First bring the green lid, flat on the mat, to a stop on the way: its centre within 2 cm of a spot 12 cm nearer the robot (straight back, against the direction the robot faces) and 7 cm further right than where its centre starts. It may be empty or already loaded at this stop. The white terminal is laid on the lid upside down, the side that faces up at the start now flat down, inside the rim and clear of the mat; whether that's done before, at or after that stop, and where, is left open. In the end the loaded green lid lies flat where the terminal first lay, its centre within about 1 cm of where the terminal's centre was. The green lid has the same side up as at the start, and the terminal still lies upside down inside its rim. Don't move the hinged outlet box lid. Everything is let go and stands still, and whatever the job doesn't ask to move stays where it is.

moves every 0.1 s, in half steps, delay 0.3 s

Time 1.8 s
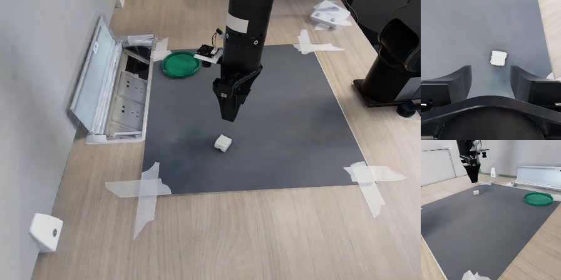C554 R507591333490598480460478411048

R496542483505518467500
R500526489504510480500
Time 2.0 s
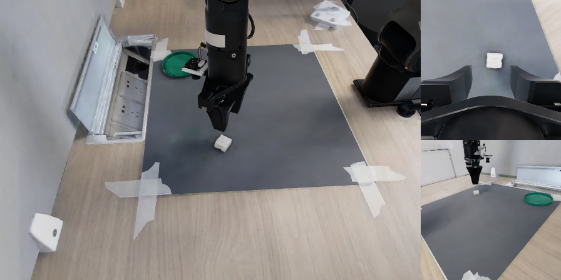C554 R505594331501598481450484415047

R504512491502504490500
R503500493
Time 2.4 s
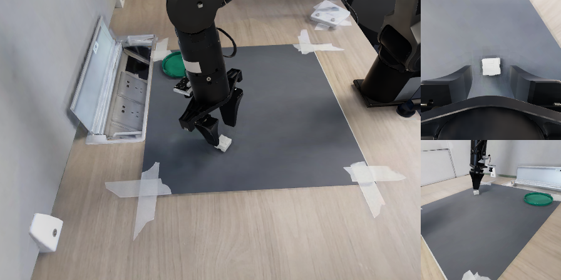C554 R503601329515597483440495420047

R502500494
R503500497
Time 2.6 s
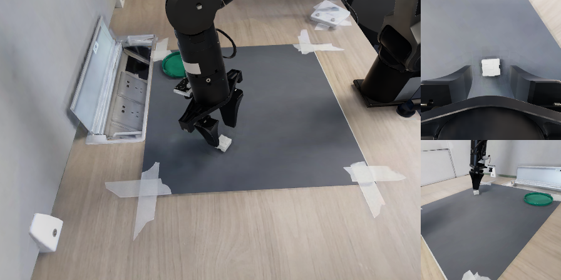C554 R503601329515597483440496420047

hold
hold
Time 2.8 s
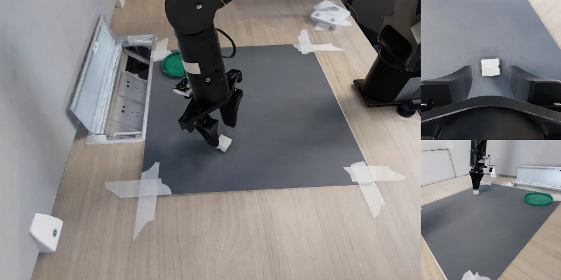C554 R503600329516597483440496420047

hold
hold
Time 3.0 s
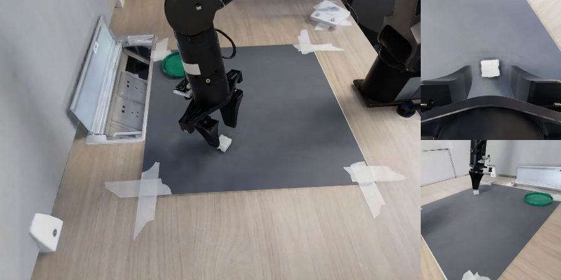C554 R503600328516597483440496420047

R499512502494500493500
R500524504490500487500
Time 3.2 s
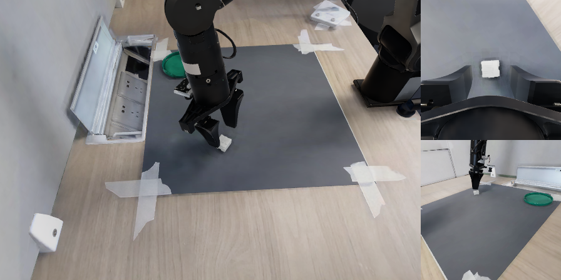C554 R504600328516597483440496420047

R500530504490500487500
R499530508493500491500
R497524507495500496500
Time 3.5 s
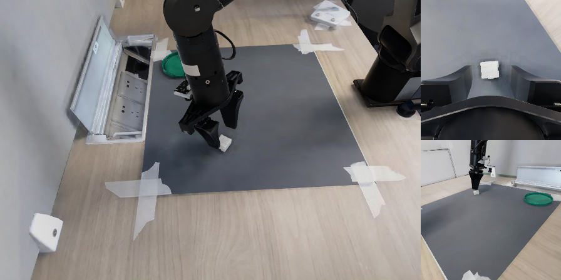C554 R504601328518597482440496420047

R497520507
R495512507
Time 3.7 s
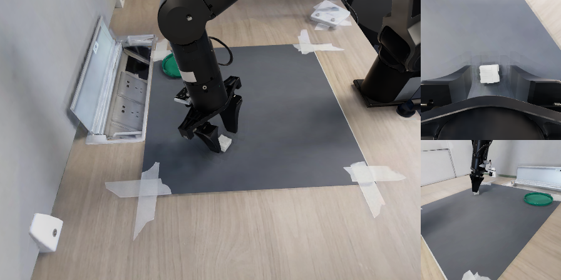C554 R504604328522595480439497420047

R495506507
R495504507
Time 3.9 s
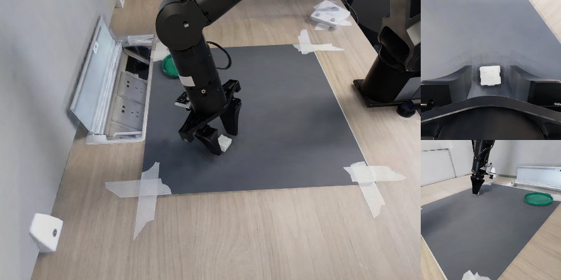C554 R504606328524595479439498420047

R495504507
R495504507
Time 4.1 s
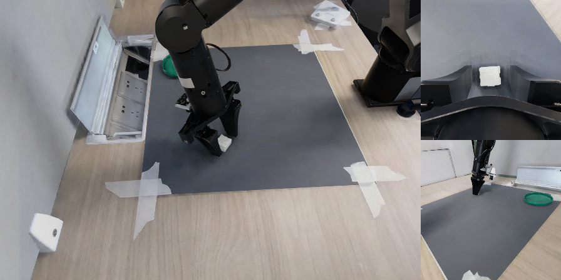C554 R504607328525594478440497420047

R495504507
R497504507499500502465
R500504504500500500465
R501502503500500500478
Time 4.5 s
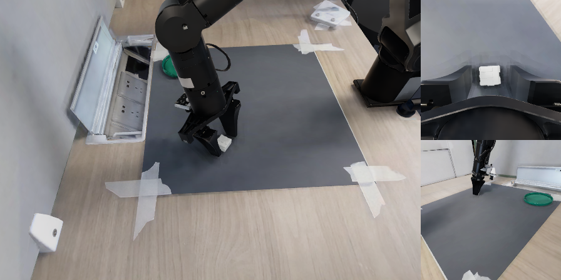C554 R504607328524595478440497420047

R502502501500500500488
R502502501500500500488
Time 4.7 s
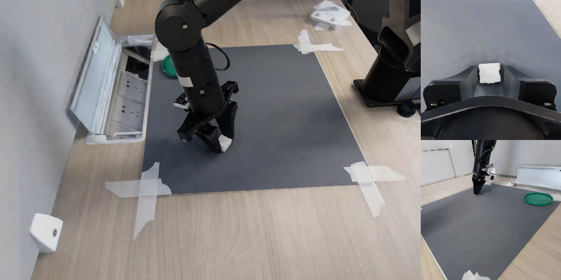C554 R503607328523595478440496420029

R502502501500500500488
R500488504501500507490
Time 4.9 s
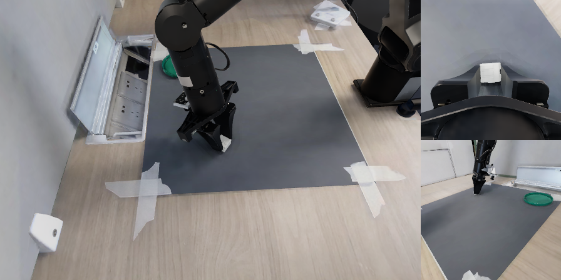C554 R503607328523595478440496420024

R499476508500500515490
R497472512502496531490
R490468513501492544490
R485472515504488552490
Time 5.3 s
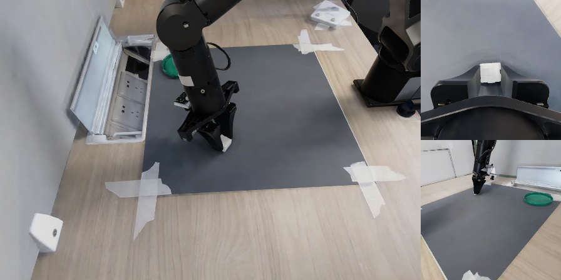C554 R504607328522595477439495421024

R481476514505484554490
R481478514505482554490
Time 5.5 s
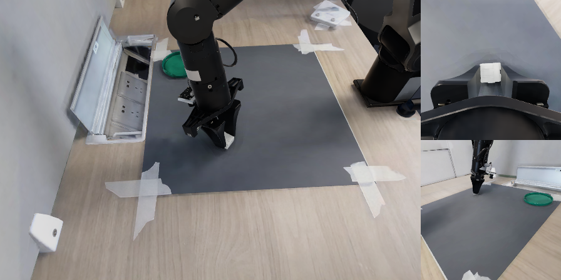C554 R505605329516596477440491421024

R482478512507482555490
R482476512508482553490
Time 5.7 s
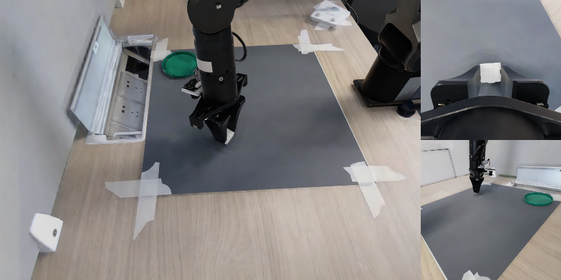C554 R505604331504598478443484419024

R481476514510480554490
R481476514510480554490
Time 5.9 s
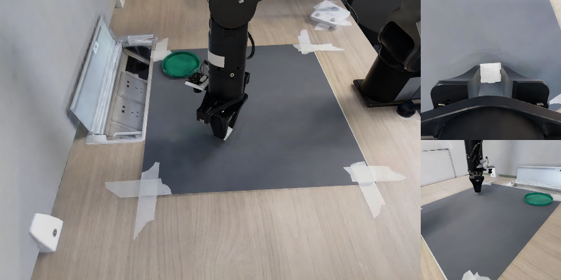C554 R504603333491597479449478417024

R479476515512480555490
R479476515512480553490
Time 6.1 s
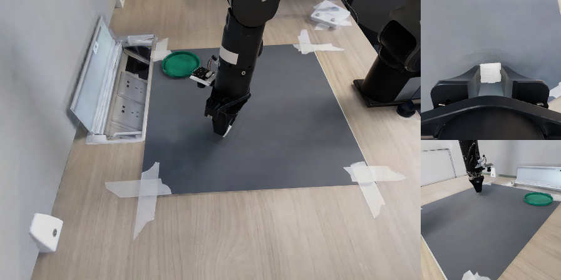C554 R504603334479596481455473415024

R478476517514478554490
R478476517517478553490
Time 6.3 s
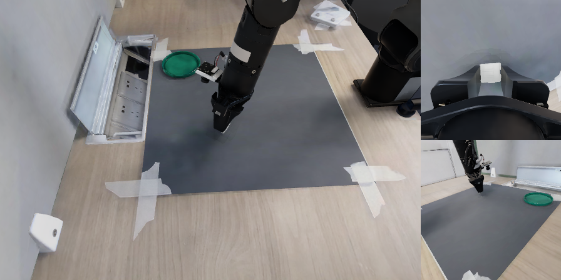C554 R503602336467593482463470412024

R478476517517478553490
R477476518519480553490
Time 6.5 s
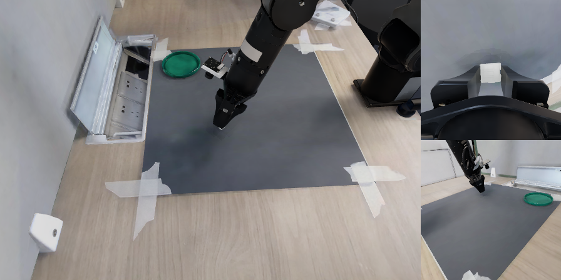C554 R503602338456588483471469410024

R477476518519480553490
R476478520521482552490
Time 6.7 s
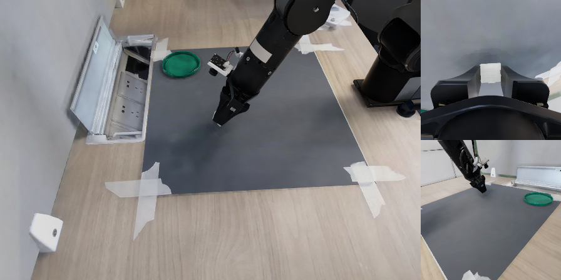C554 R502602340446583484480469407024

R475480522521482552490
R477488523525482550490
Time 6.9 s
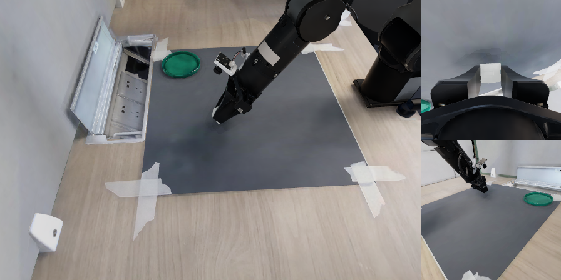C554 R502601342437576485489472404024

R480492522525480548490
R481496518526482546490
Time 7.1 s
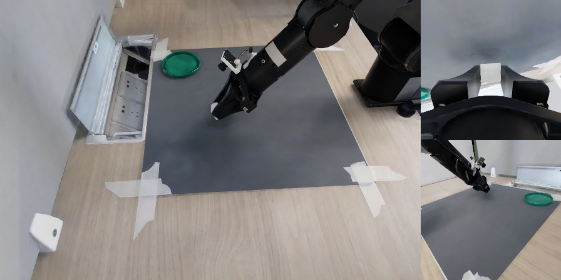C554 R501601344428568486496476403024

R483500515524484541490
R486496507517488531490
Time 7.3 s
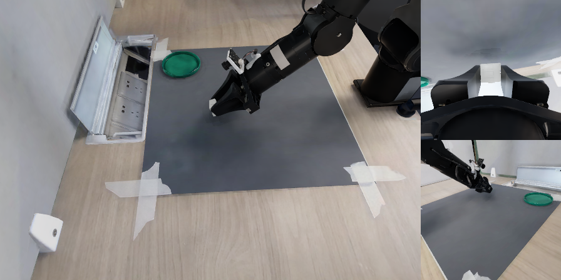C554 R500601346421560487503483402024

R488498503511492520490
R489502500506494511490
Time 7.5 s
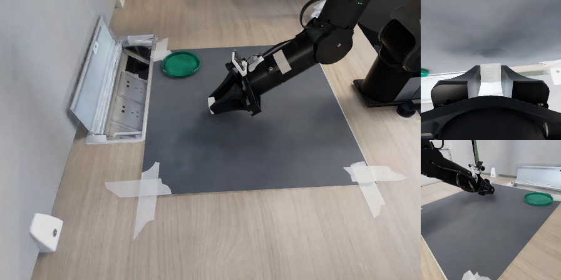C554 R499602348416552487509490401024

R492508499504496506490
R493504497
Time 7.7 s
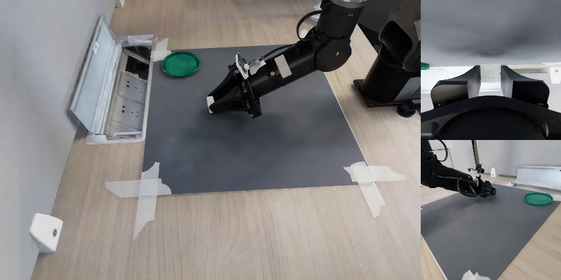C554 R498603349412546487512496401024

R493502495
R493502495
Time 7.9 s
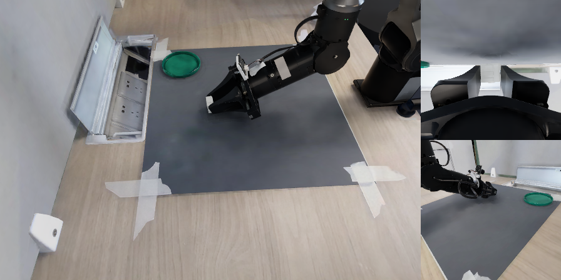C554 R498603350412545488513498401024

R493502495
R493502495
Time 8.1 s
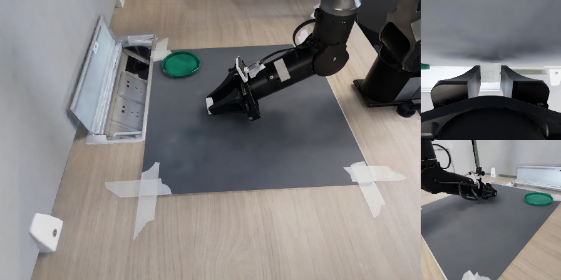C554 R498604350412545488513498401024

R493500495
R495500496
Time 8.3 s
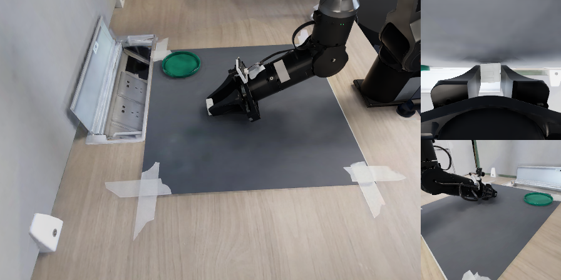C554 R498605350411545488513499401024

R495500496
R495500496
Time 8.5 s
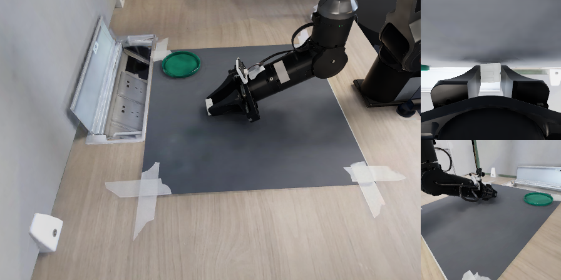C554 R498605350411544488513499401024

R495500496
R495500496
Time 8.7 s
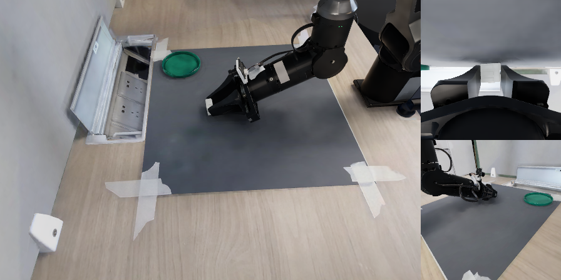C554 R498605350411544487513499401024

R497500497
R497500497
hold
